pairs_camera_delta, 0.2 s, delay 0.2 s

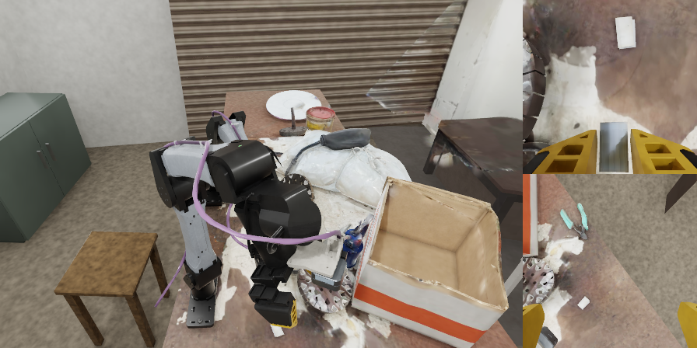R 68 196 523, 44 83 34, -45 53 -72, 93. L 29 267 836, 10 96 27, -96 16 -23, 20. Camera 798, 0 -81 -59

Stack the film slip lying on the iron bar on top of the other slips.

R: position x=+0 y=+0 z=+0 rotation rx=+0.0 ry=-0.1 rz=+0.0 grip=+1 | L: position x=+5 y=+68 z=-30 rotation rx=-2.2 ry=-0.5 rz=-1.7 grip=-3
